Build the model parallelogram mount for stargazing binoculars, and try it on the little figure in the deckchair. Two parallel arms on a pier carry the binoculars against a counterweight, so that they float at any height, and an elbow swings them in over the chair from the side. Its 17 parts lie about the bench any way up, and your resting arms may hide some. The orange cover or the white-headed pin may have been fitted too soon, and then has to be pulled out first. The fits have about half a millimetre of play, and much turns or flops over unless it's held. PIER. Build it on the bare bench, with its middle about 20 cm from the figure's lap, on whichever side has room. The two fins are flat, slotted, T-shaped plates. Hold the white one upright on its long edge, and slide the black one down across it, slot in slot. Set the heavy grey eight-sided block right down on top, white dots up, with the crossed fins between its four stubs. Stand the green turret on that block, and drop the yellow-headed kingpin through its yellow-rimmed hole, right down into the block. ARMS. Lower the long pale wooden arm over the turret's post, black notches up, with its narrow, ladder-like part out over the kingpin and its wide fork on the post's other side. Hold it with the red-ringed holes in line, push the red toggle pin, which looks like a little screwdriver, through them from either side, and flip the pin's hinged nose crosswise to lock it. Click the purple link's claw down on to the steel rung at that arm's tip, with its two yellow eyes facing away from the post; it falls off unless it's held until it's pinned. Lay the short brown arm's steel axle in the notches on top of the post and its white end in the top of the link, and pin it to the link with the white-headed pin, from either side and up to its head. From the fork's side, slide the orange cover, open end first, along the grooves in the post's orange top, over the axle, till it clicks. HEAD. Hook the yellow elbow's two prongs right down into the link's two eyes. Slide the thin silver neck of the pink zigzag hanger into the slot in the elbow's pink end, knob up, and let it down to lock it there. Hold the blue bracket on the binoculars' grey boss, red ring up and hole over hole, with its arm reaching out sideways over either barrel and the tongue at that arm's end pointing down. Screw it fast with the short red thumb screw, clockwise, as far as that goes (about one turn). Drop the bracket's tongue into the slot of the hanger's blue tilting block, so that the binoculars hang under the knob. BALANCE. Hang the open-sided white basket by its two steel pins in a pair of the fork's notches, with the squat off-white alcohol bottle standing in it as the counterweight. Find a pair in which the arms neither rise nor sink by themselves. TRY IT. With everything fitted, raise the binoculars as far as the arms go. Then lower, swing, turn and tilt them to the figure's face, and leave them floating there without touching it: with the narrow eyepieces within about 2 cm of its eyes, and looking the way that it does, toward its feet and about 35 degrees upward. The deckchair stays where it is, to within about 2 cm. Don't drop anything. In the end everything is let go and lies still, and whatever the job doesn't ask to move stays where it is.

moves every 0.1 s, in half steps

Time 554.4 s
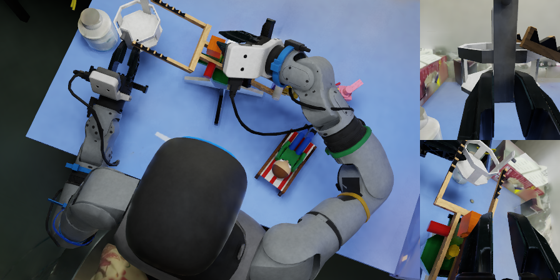C577 R502688340425542552521441578013e559684279 L464708347533475591594498466016e437718262

R416500546434526516500
R420500538432526517500
R428500529438524515500
R437494526443524513500
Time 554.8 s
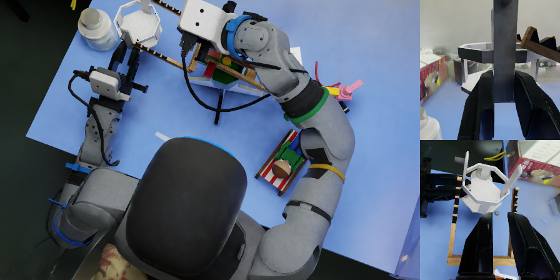C577 R486687345427553543535476590013e544676292 L464708347533475591594498466016e437718262

R450494521455520511500
R457496517461516509500
R471498514473512507500
R478498510482508504500
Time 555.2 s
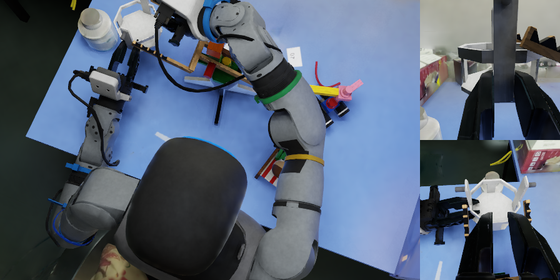C577 R479686348428558537544498590013e533670295 L464708347533475591594498466016e437718262

R489498506492506501500
R494498502
hold
R496498499
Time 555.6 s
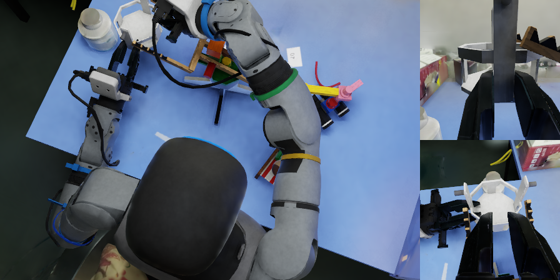C577 R478686348428559537546501589013e531669295 L464708347533475591594498466016e437718262

R496496499
R496496499
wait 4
L506502498
L509504497
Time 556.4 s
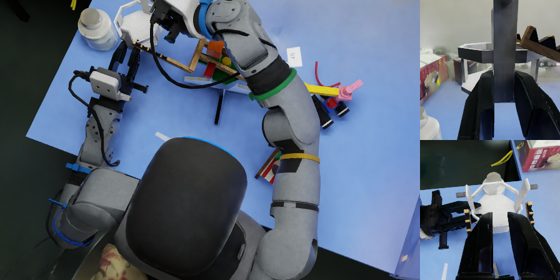C577 R478686348428559537546500589013e530669295 L464708347533475591594498466016e437718262

L515506495
L516506497
L514504497
L514502497
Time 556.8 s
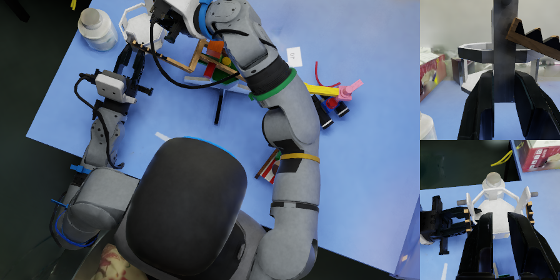C577 R478686348428559537546500589013e530669295 L466709346533475591594498466016e439718262

L516504497
L516502497
L516502497
L518502496
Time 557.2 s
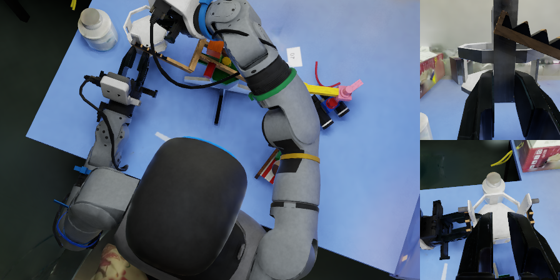C577 R477686348428559537546500589013e530669295 L468710346533475591594498466016e440719261

L515502495
L515504495
L518504496
L516504497
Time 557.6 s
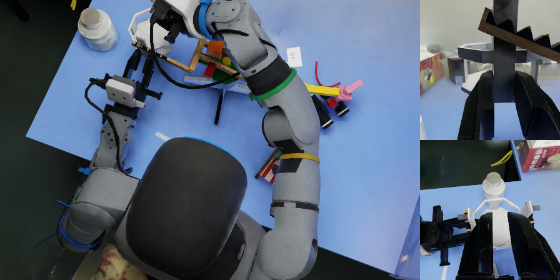C577 R477686348428559537546500589013e530669295 L470711345533474591594498466016e441719261

L516506497
L516508497
L516506497
L516506497
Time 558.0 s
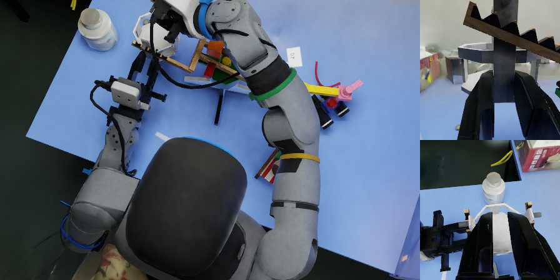C577 R477686348428559537546500589013e530669295 L472711344533474591594499466016e442720260

L516506497
L516506497
L516508497
L518508496
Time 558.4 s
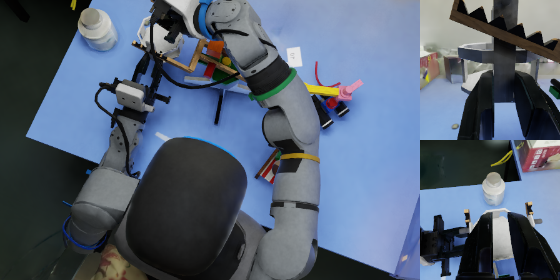C577 R477686348428559537546500589013e530669295 L474712343533474591594499466016e444720260

L518506496
L518506496
L518508496
L518506496
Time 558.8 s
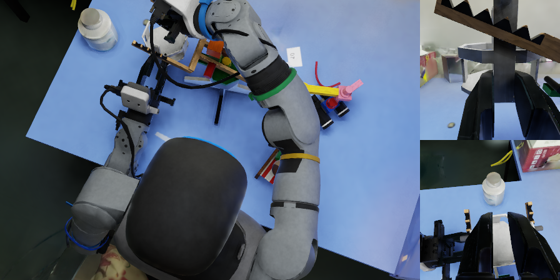C577 R477686348428559537546500589013e530669295 L476713342532474591594499466016e445721260

L514510497
L508514499
L507512502
L507512502
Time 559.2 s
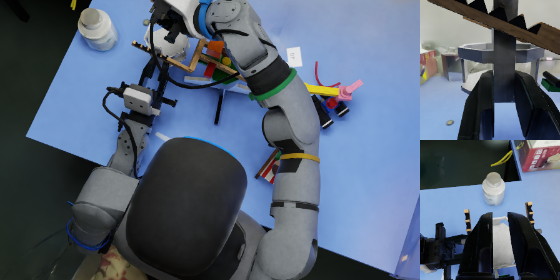C577 R477686348428559537546500589013e530669295 L477715342532474591594499467016e446721260

L506512500
L506514500
L506514500
L506512500
